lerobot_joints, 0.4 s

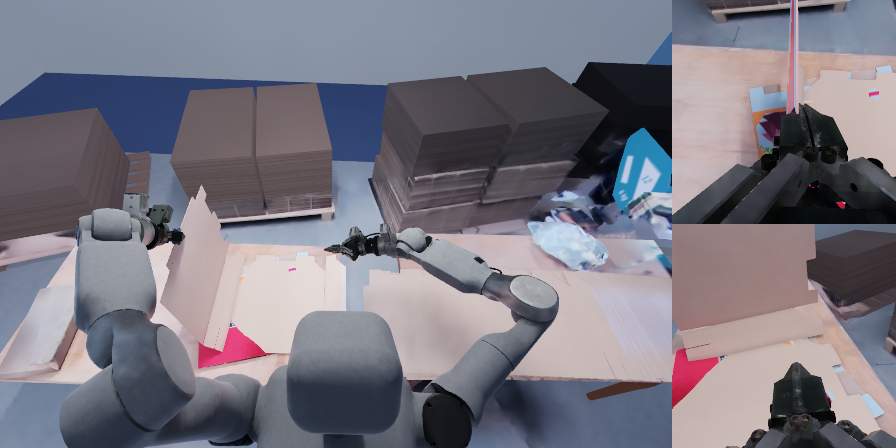R joints -137 -42 95 93 85 1 -38, 512 55 271, 9 94 -33, 100 -10 0, 0. L joints 54 84 6 -103 -138 30 40, 418 459 446, 58 3 -82, 3 -100 -1, 2. Camera -88 15 1165, 63 1 -78, 4 -100 2
{"right_j1.pos": -137.2, "right_j2.pos": -42.3, "right_j3.pos": 95.2, "right_j4.pos": 93.3, "right_j5.pos": 85.3, "right_j6.pos": 1.2, "right_j7.pos": -38.1, "right_grip.pos": 0, "left_j1.pos": 54.1, "left_j2.pos": 84.1, "left_j3.pos": 6.0, "left_j4.pos": -103.1, "left_j5.pos": -138.4, "left_j6.pos": 30.4, "left_j7.pos": 39.7, "left_grip.pos": 2}

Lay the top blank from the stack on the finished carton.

{"right_j1.pos": -140.1, "right_j2.pos": -49.8, "right_j3.pos": 97.2, "right_j4.pos": 92.4, "right_j5.pos": 87.2, "right_j6.pos": 2.4, "right_j7.pos": -31.8, "right_grip.pos": 0, "left_j1.pos": 53.5, "left_j2.pos": 80.5, "left_j3.pos": 4.8, "left_j4.pos": -108.7, "left_j5.pos": -137.6, "left_j6.pos": 25.9, "left_j7.pos": 31.1, "left_grip.pos": 0}
